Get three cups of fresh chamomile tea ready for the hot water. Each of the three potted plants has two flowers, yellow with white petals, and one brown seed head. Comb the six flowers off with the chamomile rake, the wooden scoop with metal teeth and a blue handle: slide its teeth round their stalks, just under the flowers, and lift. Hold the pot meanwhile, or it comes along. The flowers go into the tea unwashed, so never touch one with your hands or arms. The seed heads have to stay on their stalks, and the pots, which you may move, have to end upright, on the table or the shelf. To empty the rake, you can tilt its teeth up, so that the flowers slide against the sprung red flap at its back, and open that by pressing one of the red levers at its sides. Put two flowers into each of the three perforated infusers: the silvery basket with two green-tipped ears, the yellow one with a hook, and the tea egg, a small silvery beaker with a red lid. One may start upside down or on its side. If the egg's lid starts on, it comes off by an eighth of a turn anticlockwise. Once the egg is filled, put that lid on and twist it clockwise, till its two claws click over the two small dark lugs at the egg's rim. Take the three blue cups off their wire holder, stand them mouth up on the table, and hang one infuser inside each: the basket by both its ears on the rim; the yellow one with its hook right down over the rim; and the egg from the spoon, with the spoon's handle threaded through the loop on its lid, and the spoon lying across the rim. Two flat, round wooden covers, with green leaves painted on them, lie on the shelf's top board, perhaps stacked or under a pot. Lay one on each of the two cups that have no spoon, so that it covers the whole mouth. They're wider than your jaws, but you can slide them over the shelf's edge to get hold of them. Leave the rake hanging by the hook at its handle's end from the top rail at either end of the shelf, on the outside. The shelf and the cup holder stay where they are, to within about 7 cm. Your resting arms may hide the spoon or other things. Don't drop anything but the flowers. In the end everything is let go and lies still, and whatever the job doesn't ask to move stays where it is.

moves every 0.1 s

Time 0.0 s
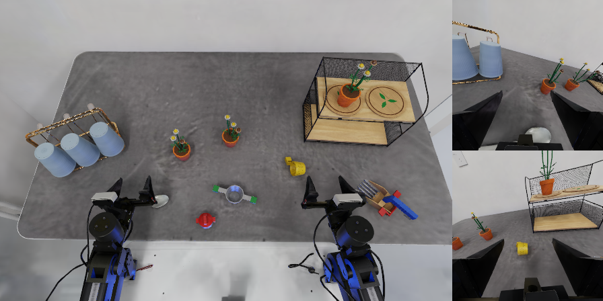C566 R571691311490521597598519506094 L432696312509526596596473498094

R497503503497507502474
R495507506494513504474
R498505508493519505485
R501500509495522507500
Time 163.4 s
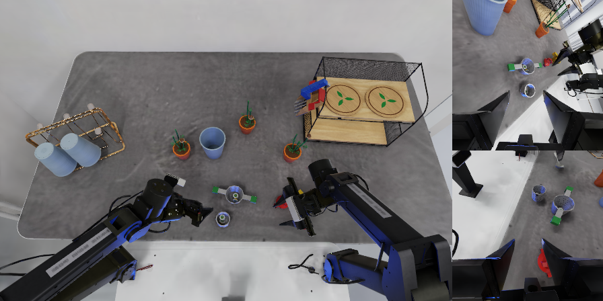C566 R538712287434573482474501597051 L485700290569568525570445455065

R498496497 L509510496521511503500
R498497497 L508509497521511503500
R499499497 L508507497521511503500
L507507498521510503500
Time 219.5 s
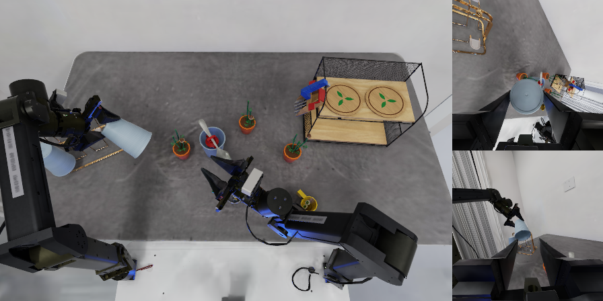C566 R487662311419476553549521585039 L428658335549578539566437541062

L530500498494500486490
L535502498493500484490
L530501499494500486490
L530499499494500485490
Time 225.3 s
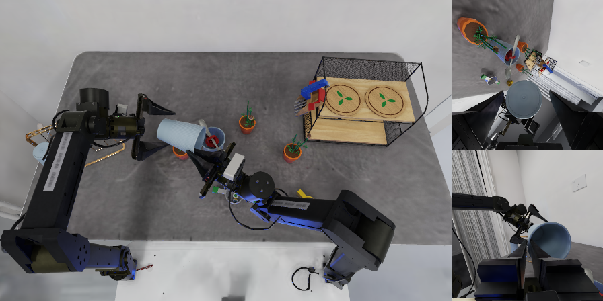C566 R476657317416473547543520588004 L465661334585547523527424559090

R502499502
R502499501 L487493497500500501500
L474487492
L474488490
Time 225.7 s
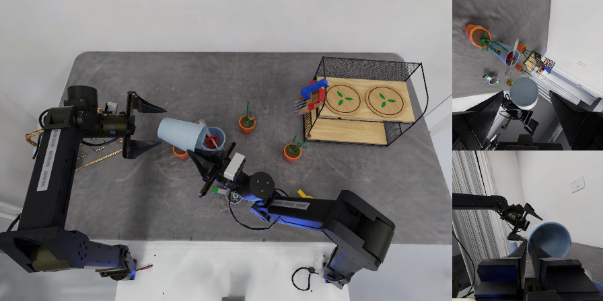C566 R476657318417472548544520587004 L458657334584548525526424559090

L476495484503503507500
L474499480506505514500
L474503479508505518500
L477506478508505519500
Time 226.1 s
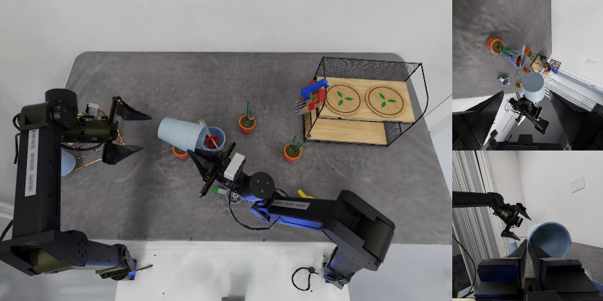C566 R476657318417472548544521587004 L449656328577558525540424552090

R498507498499499492497 L479507479508505520500
R497513496497498484497 L478508480507505520500
R496520495496497479497 L478508481507505520500
R494524494496496477497 L477508481507505520500
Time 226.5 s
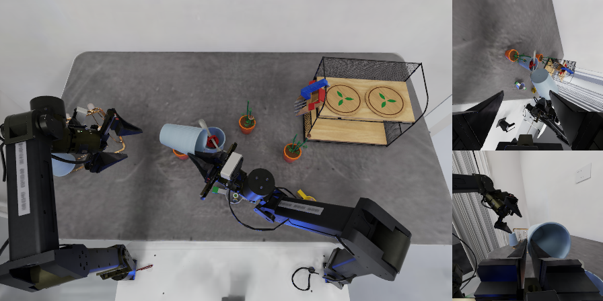C566 R476661317413489548546516587004 L441658321563572529560431541090

R494523495496495477497 L477507481507505520500
R495521495497495478497 L478508481507505519500
R495520494497495478497 L478508481507505519500
R495520493496496478497 L477507481508505519500
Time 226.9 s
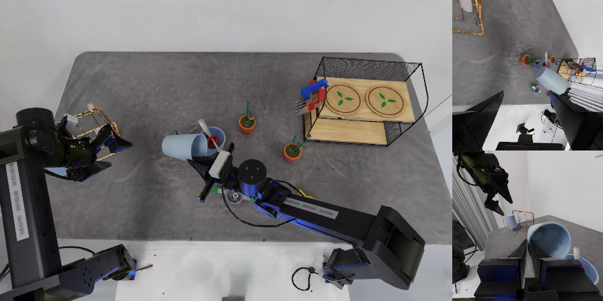C566 R474668315411516543545509589004 L433660314546582534577444531090

R496519493496496478497 L477507482508505520500
R497520493497496478497 L477506483508505520500
R498520494497496478497 L477506484508504520500
R498520495497496478497 L476506484508504520500
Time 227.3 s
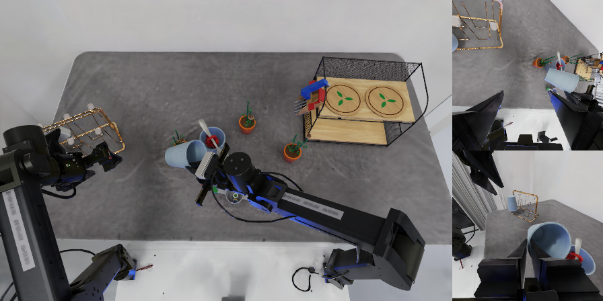C566 R473674313417541537542502591004 L425662308528587541589461522090

R498521495496496478497 L476505484508505520500
R499521494496496478497 L476505484508505520500
R499520494496496478497 L477505484508505520500
R499519494496496478497 L477504484508505520500
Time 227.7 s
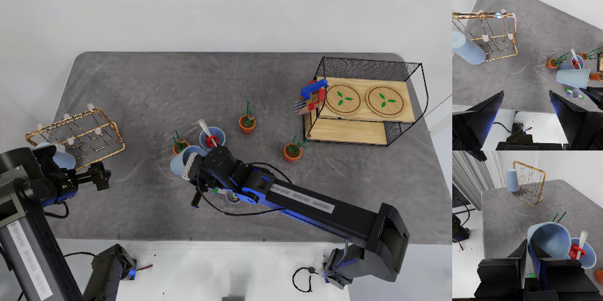C566 R472681311429563531537496593004 L416664301509586550597481515090

R500519494496496478497 L477504484508505520500
R501519493496496478497 L478504485508505519500
R501513495498497485497 L486502491505504513500
R501513495498497485497 L495499498502504506500
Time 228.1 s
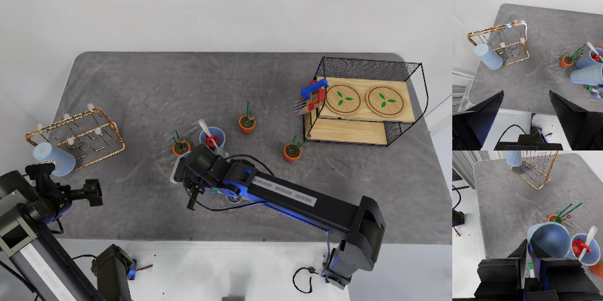C566 R471687309445579525532492594004 L410665296495583556599499510090

R500513496497497483497 L500499501501503502500
R500511496498498487497
R503512495497498487497
R501510497498498487497
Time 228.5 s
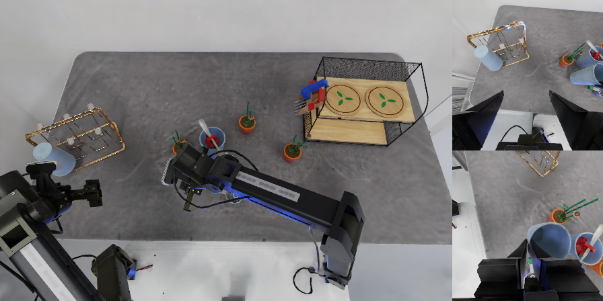C566 R471690308458588522528490595004 L410665296495582557600500508090

R500511496498497487497
R502509496498498490497
R502507497498498491497
R501507498498498491497
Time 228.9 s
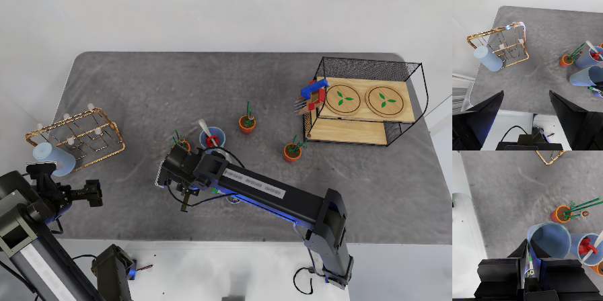C566 R470693307468593519525489596004 L410665296495582557600500508090

R501509496498498489497
R502511495497498488497
R503507496498499491497
R504504498499499495497
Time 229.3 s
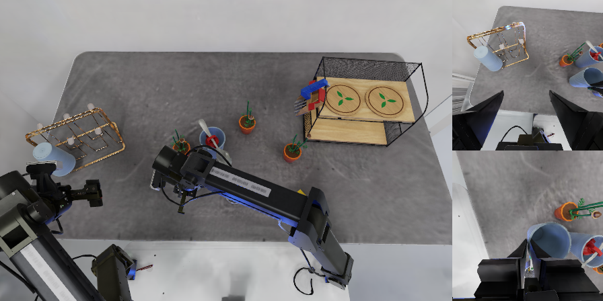C566 R470696306478596516522489597004 L410665296495582557600500508090

R503502499
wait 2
R501504500
R501507500
R501509500
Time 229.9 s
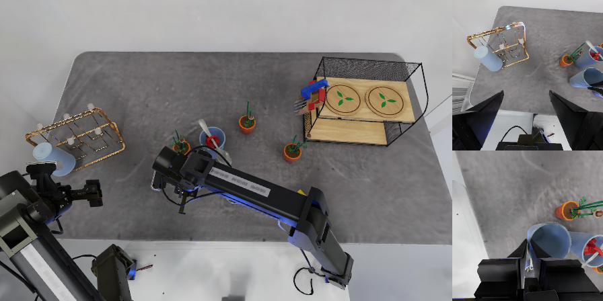C566 R471697306479596516521488597003 L410665296495582557600500508090

R500509500
R500508500
R500508500
R500508500
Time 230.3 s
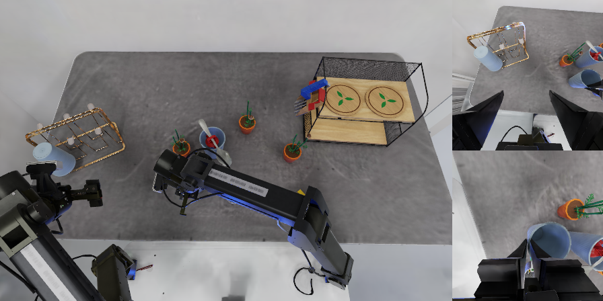C566 R471700306479597516521489597003 L410665296495582557600500508090

R499507501
R500506501
R500508500
R501510500
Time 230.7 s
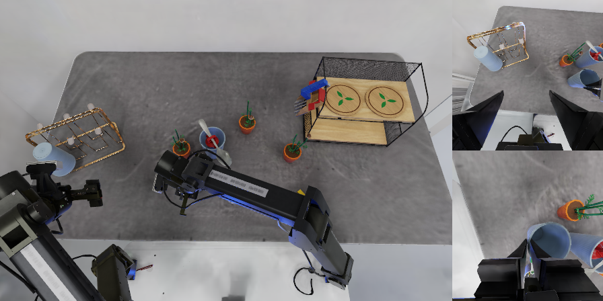C566 R470701306478596517521487597003 L410665296495582557600500508090

R501511500
R500500500500500500497
R500500500
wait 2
R500502500500500500527
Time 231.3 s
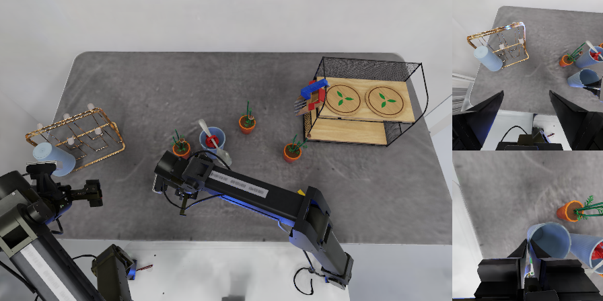C566 R470701307477596518521487597007 L410665296495582557600500508090

R500502500500500500527
R500501500500500500519
hold
hold
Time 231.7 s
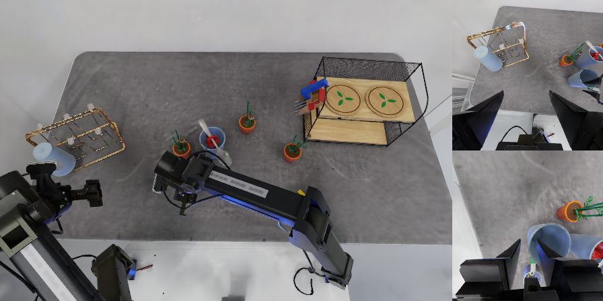C566 R470701307477596518521487597029 L410665296495582557600500508090

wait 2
R507483497
R514464494
R525462496499501500513
R532470501498502501513
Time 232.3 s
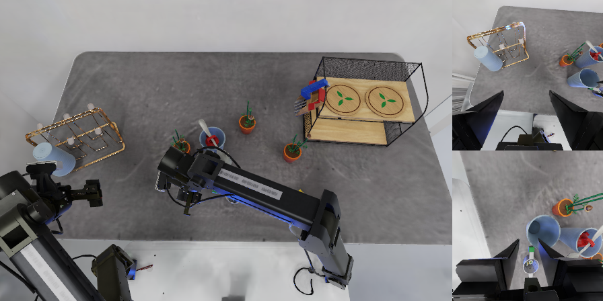C566 R476691305477596518522487597037 L410665296495582557600500508090

R538482503496502499508
R525491502497501499500
R524495499498500500500
R531500498497501500500
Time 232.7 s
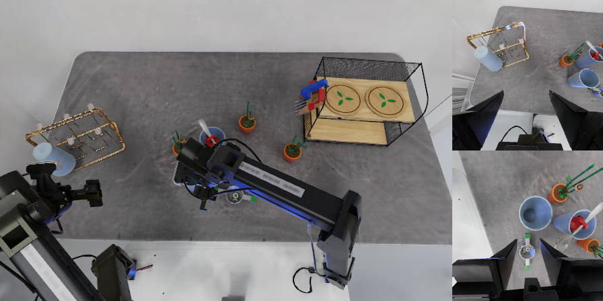C566 R487689306479597515524490597041 L410665296495582557600500508090

R536498498497501501500
R524496502
R522501498498501502500
R528507495497501502500
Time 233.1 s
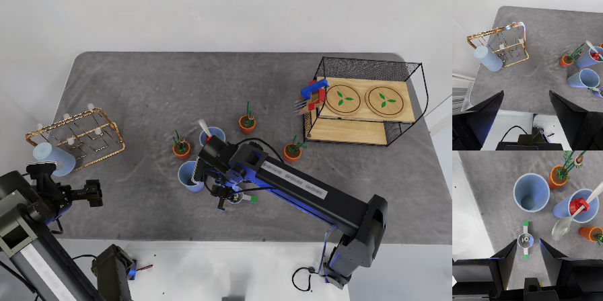C566 R499690306479597512526493596041 L410665296495582557600500508090

R534509493497501502500
R522504497
R519508495499500502500
R523514492498501502500
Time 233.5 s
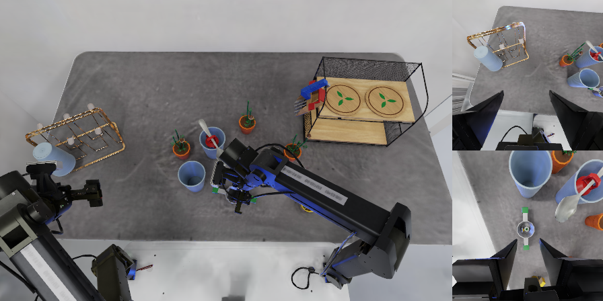C566 R509694304479597510528496596041 L410665296495582557600500508090

R528516491498502502500
R518510494
R512509495499500503500
R510510495
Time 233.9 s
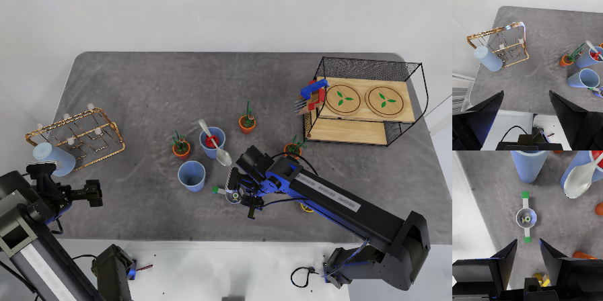C566 R518700301479597508529498596041 L410665296495582557600500508090

R511509495
R509506496500500502500
R506505497
R505504497
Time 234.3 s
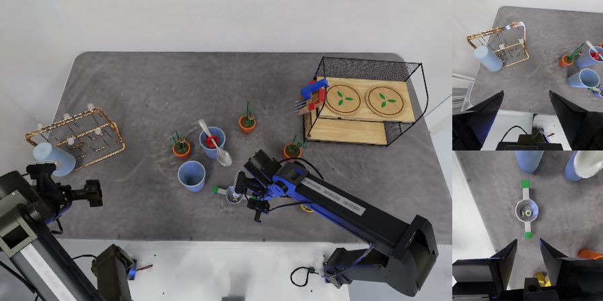C566 R521704300478597508530499595041 L410665296495582557600500508090

R504503497499500502500
R504502497
R504502497
R504502497
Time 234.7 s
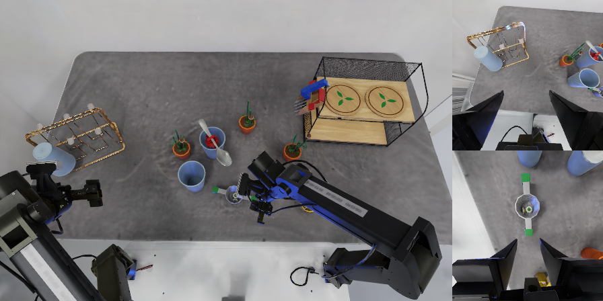C566 R524706299478597507530500595041 L410665296495582557600500508090

R502501498
hold
R499497500
R499497500
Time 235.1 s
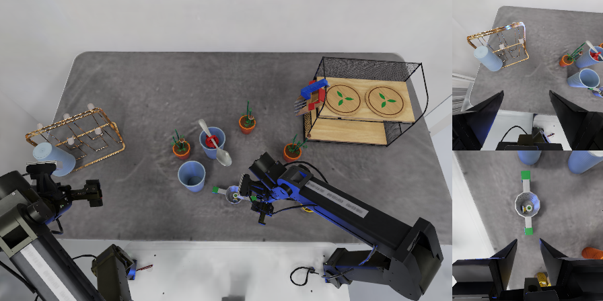C566 R524707299478597507530500595041 L410665296495582557600500508090

R499497499
R499498499
hold
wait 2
R497508501500499500500
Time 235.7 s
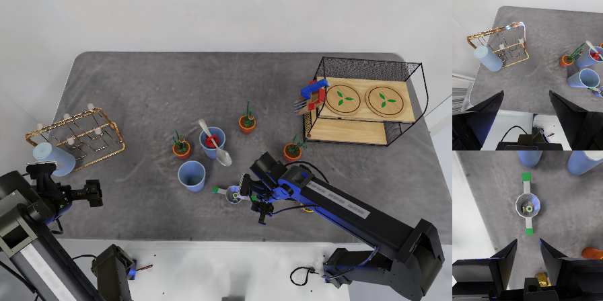C566 R524706299477597507530500595041 L410665296495582557600500508090

R496515502500497500500
R495518503500496500500
R495515503500497500500
R496511503500498501500
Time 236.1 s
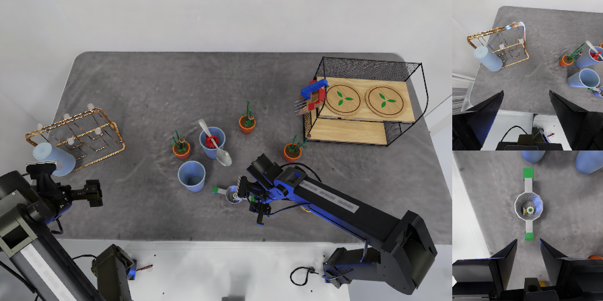C566 R522712299476597506526500596041 L410665296495582557600500508090

R497510502
R498509501
R498509502
R497508502
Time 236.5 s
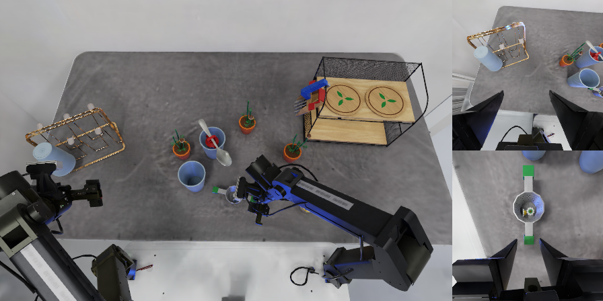C566 R521715300476597506526501597041 L410665296495582557600500508090

R498509502
R498506501
R499504500
hold
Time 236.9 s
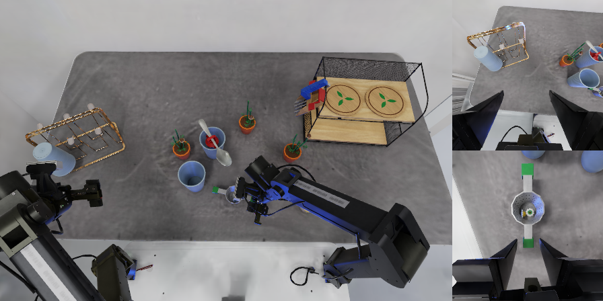C566 R521716300476597506526500597041 L410665296495582557600500508090

hold
hold
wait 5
R500500500500499500460
R500500500500499500460
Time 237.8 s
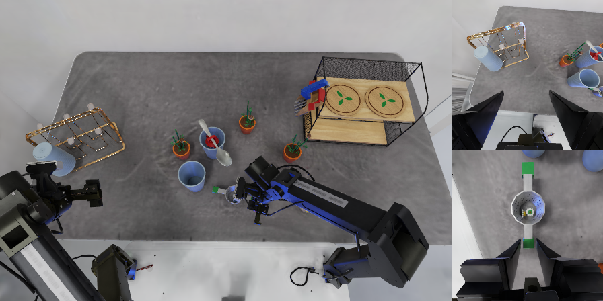C566 R521717300476597506525501597024 L410665296495582557600500508090

R500500500500499500472
R500500500500500500481
R500500500500500500481
R500500500500500500481
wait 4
R499482498500502499490
R498464496500504499490
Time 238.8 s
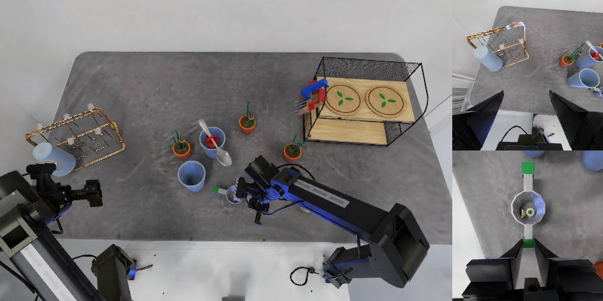C566 R521714300477597505526501597020 L410665296495582557600500508090

R496447491500511499490
R495442486499516498490
R492445484498521497490
R490450486499524496490
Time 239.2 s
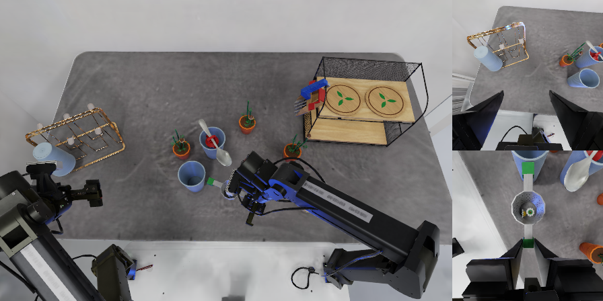C566 R516692295478597509543501591020 L410665296495582557600500508090

R484460492499525497490
R479469497500526498490
R473479502501526499490
R471484506502526499490
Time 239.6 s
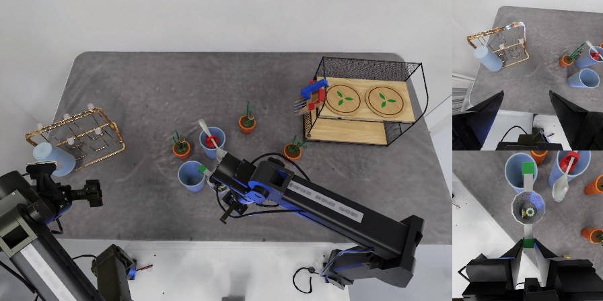C566 R506681294483598513566501575020 L410665296495582557600500508090

R482491506502517499490
R480495507502515499490
R473497508503516499490
R470498511503517500490
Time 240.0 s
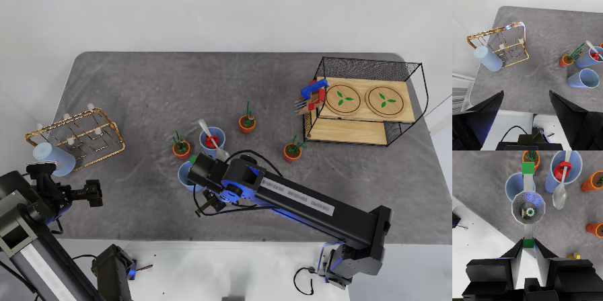C566 R495680295486598517579501561020 L410665296495582557600500508090

R477502508503512500490
R483504509503508500490
R486506509503506500490
R487504509503505500490
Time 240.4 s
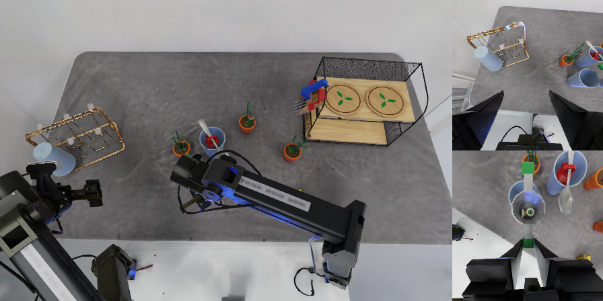C566 R488683297488598518584501554020 L410665296495582557600500508090

R489502508503504500490
R491501507503503500490
R493501506503503500490
R494501506503502500490
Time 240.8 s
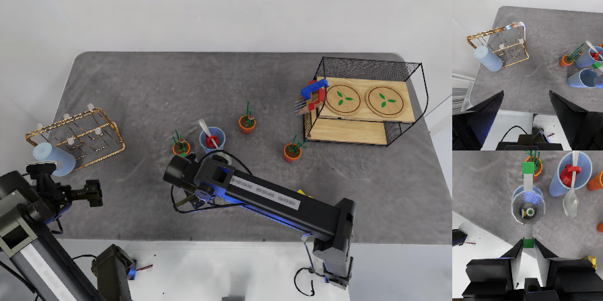C566 R484684297488598518585501552020 L410665296495582557600500508090

R494501507503502500490
R493501507504503500490
R495500507504503500490
R498499506503502500490
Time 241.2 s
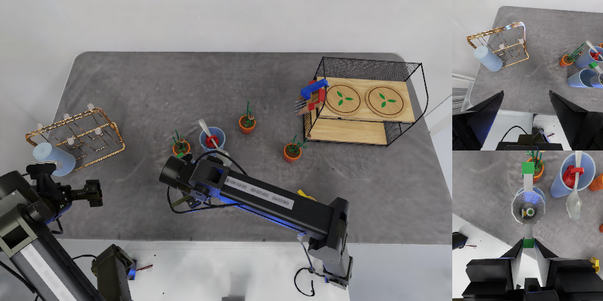C566 R482685298488597519586501551020 L410665296495582557600500508090

R500498506503502500490
R500498506503501500490
R500498505503501500490
R500498505503501500490
R500498504
